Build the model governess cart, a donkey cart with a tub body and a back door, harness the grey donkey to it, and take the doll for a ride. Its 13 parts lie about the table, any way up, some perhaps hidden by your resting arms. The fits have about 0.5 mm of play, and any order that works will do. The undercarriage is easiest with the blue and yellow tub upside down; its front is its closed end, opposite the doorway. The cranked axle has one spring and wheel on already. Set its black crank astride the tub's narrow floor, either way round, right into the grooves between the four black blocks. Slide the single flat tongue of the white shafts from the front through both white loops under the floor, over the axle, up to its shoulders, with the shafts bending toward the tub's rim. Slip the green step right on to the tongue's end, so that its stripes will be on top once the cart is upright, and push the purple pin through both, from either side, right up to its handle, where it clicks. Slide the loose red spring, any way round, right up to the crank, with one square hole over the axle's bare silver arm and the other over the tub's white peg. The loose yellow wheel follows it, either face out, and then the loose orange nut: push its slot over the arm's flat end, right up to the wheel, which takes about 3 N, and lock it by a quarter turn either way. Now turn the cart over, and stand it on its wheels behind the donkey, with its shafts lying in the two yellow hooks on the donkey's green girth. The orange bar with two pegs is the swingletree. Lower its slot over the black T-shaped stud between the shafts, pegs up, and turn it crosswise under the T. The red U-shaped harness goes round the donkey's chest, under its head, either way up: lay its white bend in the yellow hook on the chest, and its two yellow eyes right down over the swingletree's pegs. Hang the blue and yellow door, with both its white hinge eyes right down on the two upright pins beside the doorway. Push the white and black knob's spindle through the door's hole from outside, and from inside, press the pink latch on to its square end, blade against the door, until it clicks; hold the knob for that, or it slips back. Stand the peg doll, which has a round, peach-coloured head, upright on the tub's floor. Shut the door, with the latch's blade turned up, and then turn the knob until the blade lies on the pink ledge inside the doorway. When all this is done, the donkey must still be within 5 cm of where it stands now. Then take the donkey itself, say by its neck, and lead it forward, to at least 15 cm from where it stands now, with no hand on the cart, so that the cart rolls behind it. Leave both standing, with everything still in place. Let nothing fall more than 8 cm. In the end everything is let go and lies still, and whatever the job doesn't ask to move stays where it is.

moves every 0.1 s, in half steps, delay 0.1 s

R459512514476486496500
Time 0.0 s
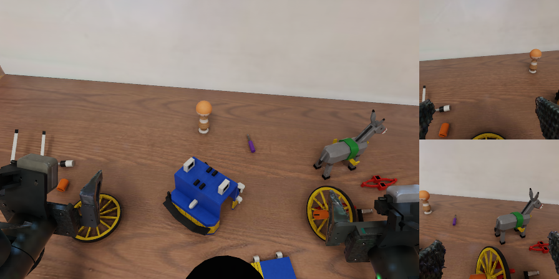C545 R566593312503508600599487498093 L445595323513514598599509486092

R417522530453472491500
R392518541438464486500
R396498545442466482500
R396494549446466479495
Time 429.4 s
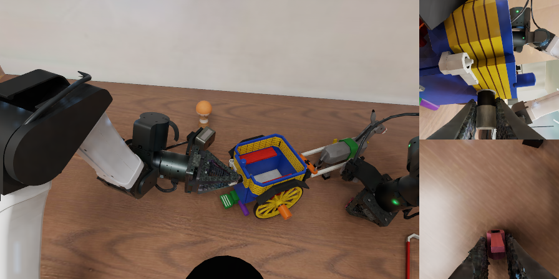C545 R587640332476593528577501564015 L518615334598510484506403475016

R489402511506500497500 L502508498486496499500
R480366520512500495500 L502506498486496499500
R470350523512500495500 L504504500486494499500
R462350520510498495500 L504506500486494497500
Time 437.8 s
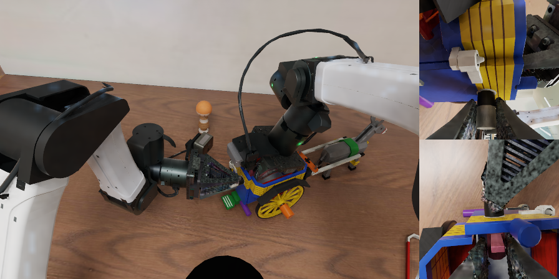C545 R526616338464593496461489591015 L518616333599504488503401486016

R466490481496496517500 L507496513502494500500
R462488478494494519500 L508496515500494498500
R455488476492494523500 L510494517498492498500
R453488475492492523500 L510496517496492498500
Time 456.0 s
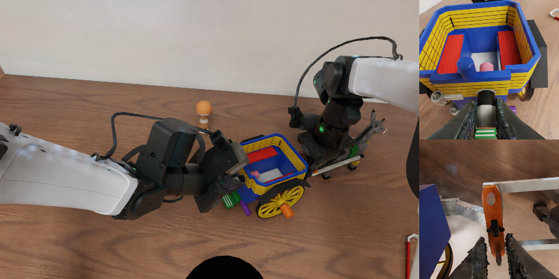C545 R565625350499600499593501537018 L519616334579551534535509407015

hold
hold
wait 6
R498500500500500500493
R498500502500498500493
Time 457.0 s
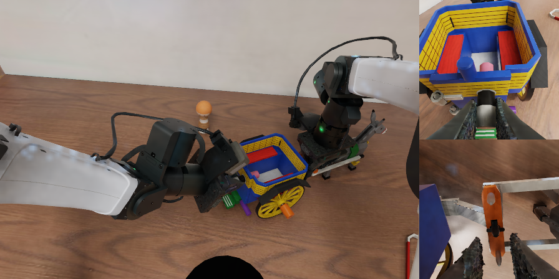C545 R565625350499600499593501537023 L519616334579551534535509407015

R498500500500500500491
R500500502500500500495
hold
hold
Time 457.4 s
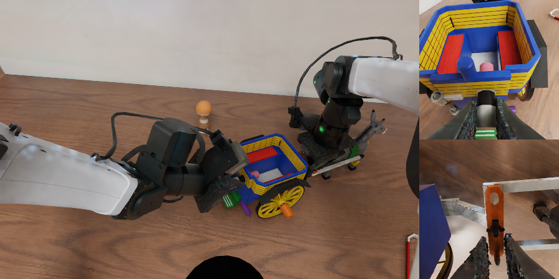C545 R565625350499600499593501536013 L519616334579551534535509407015

hold
hold
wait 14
R500502500500500500505
R500502500500500500505
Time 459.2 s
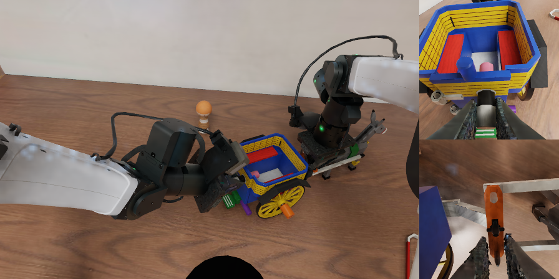C545 R565624351499600500593501536014 L519616334579551534535509407015

hold
hold
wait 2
R500502498498500500507
R500502498498500500507
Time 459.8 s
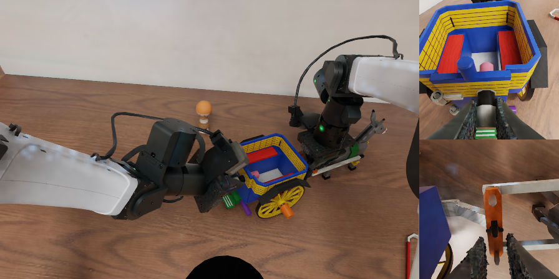C545 R565624351499600500593501536019 L519616334579551534535509407015

hold
hold
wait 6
R500482498500500500508
R500462498500500500509
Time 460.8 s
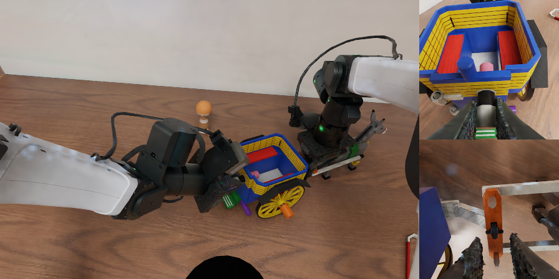C545 R565624351499600499593501536026 L519616334579551534535509407015

R506432501502500500513
R510408503506502499509
R554422478512516501511
R600442454516528500508
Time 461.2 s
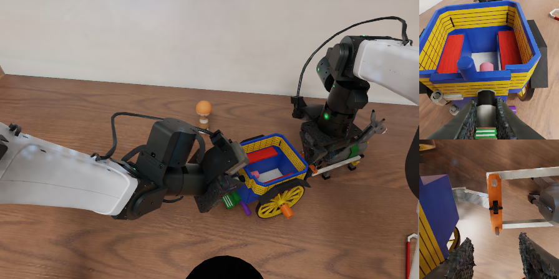C545 R565617349499600495593503536040 L519616334579551534535509407015

R630460415516540502511
R630472396516542502508
R607488381514538503511
R590498376514536501508
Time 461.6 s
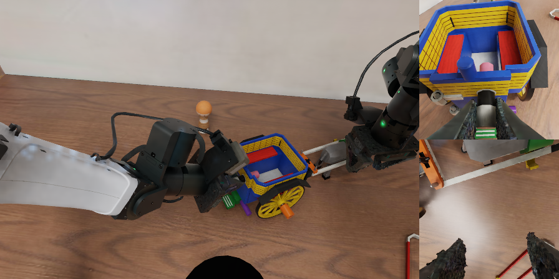C545 R586611337498600504599501513057 L519616334579551534535509407015

R571508370514536501511
R559514367516536500508
R543522365516536498511
R531530366514536499508
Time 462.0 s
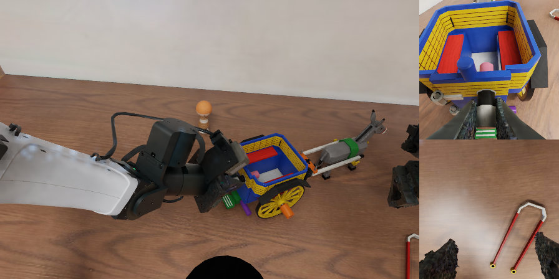C545 R600613315501599512599501488071 L519616334579551534535509407015

R513540370514536499507
R504548375514536497500
R490558380514536497500
R483564387512536495500
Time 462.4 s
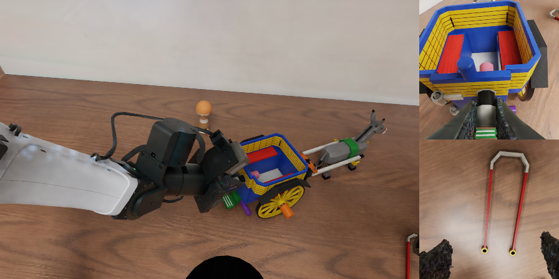C545 R605619293507598518593500464079 L519616334579551534535509407015

R481546428508522497500
R484524465504508500500
R493510493
R493508495
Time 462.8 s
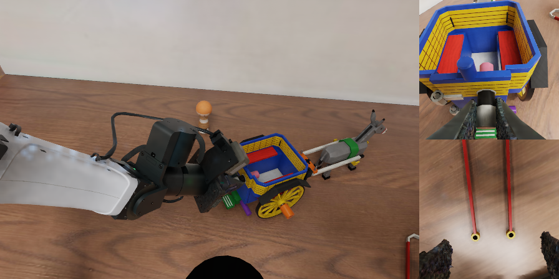C545 R603625282510597520588501452079 L519616334579551534535509407015

R491508495
R491508495
R494506497
R498504498
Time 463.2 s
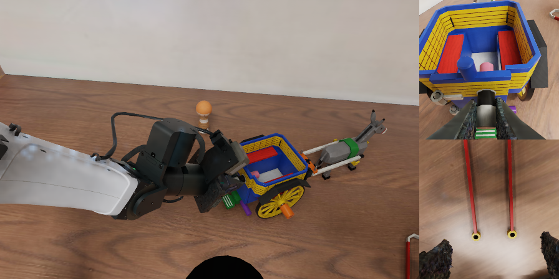C545 R602626282510597521588501452080 L519616334579551534535509407015

hold
hold
hold
hold
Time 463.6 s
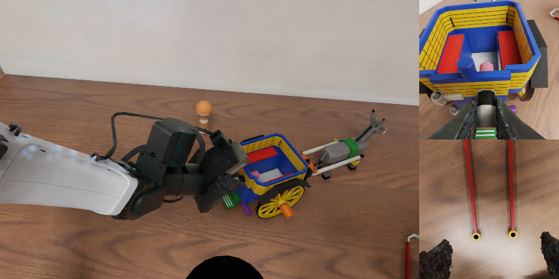C545 R602626281510597522588501453080 L519616334579551534535509407015

R501522506
R503540512
R497538506
R492540503497500506500
R497536506
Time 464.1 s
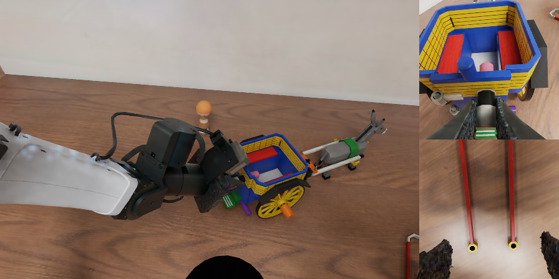C545 R604631283512597523588500453080 L519616334579551534535509407015

R495534507
R492530505496500504500
R494526505
R494524505
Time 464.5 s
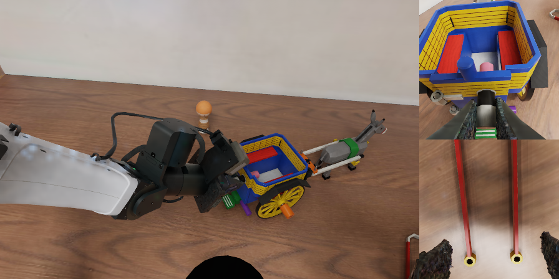C545 R604635284513596523588500453080 L519616334579551534535509407015

R494524503496502504500
R494522503
R494522503
R494518501
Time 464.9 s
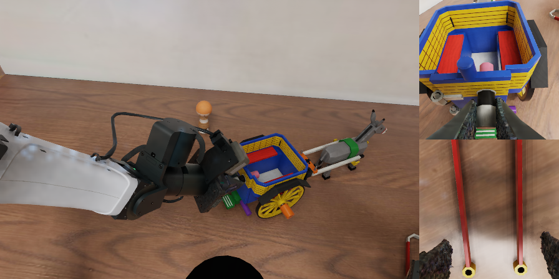C545 R604638285512596524588500453080 L519616334579551534535509407015

R494514499
R496512500
R496510500
R496508498
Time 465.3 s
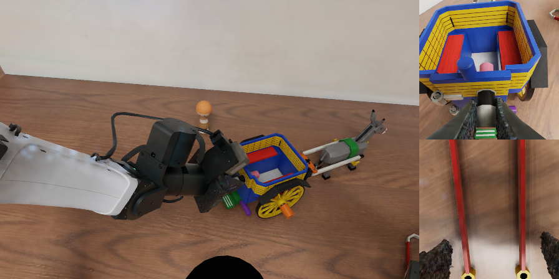C545 R604640285512596523588500453080 L519616334579551534535509407015

R496506498
R496506498
R496506498496502502473
R496504498498502502473
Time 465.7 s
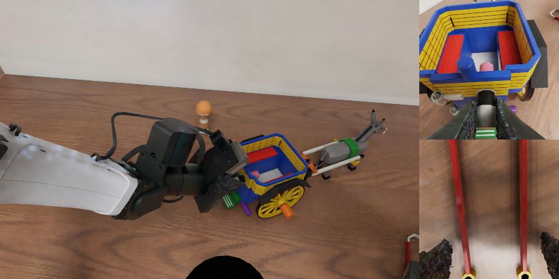C545 R604640285511597523588501453073 L519616334579551534535509407015

R500502498498502500488
hold
hold
hold
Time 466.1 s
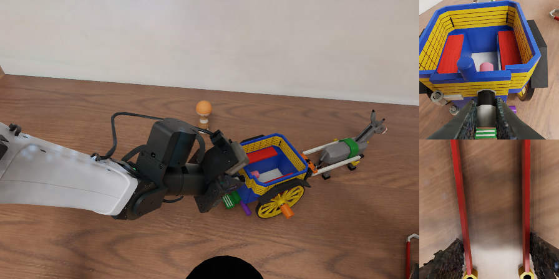C545 R604640285511597523588501453058 L519616334579551534535509407015

R500502500498500500506
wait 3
R500484498
R500468498
R504430502
R515398511505500493500
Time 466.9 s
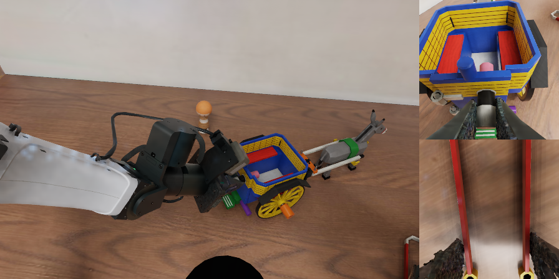C545 R601639283507598520588504452058 L519616334579551534535509407015

R528364519509500487500
R530346521511500485500
R526340519511500487500
R524338518511500487500
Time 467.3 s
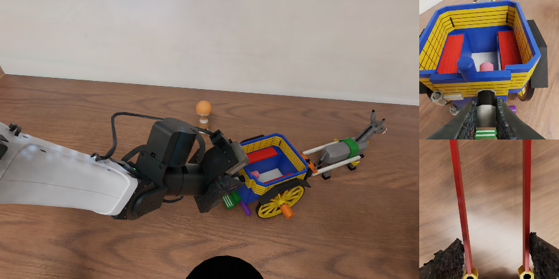C545 R601623283505598518588504452058 L519616334579551534535509407015

R520344520509500487500
R516350522509502489500
R506374542505508491500
R500398558503516494500
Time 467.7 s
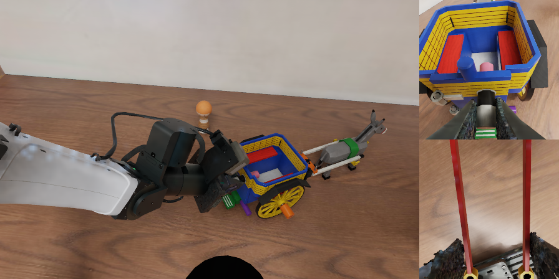C545 R602597286507598520588503453057 L519616334579551534535509407015

R491434571502526496500
R489456575500534498500
R487470572500538500500
R489476571500540498500
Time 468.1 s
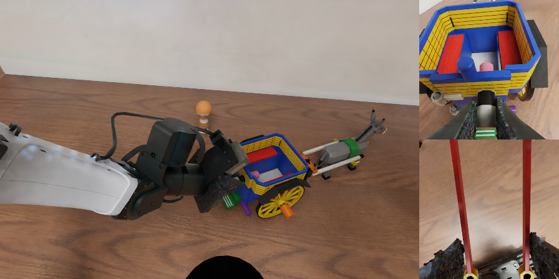C545 R599588298508598518585503448057 L519616334579551534535509407015

R487476574502540496500
R488478578504540496500
R496478559505534493500
R496478559505534493500
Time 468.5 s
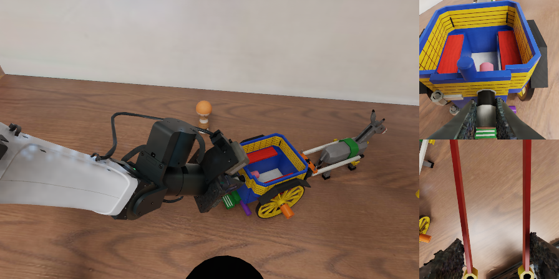C545 R594588311509599514577502436057 L519616334579551534535509407015

R495476569507534491500
R488478582505536493500
R494482559505530493500
R496480559507530493500
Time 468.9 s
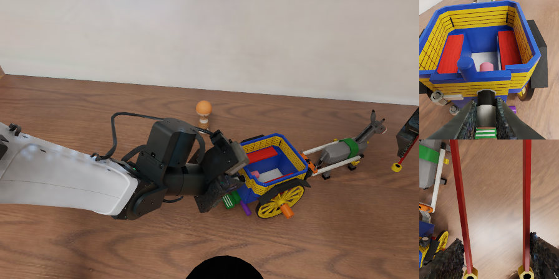C545 R591587323512598513568501427057 L519616334579551534535509407015

R494476565509532491500
R488476582509532491500
R494482561507528491500
R496484561509528491500
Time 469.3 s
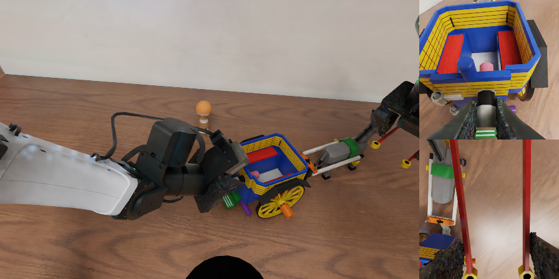C545 R588587334515598512558501419057 L519616334579551534535509407015

R497478567513530491500
R490480581513530491500
R496484557509524491500
R498494559509524491500
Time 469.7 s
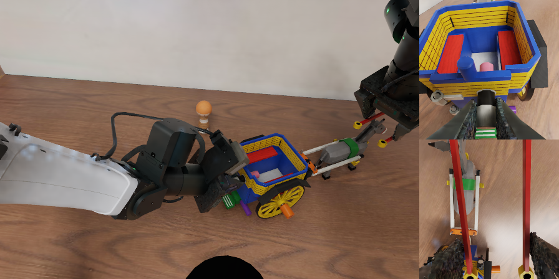C545 R585587344518597513549502413057 L519616334579551534535509407015

R500496564509524491500
R499500570509524491500
R503516554505518493500
R510520537503512494500
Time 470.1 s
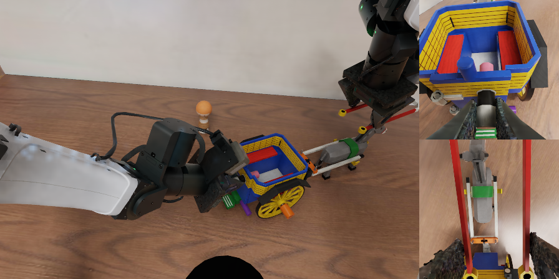C545 R582590355521597513539503408057 L519616334579551534535509407015

R515518525501508494500
R515510525503506494500
R513506525503504494500
R512502523503502494500
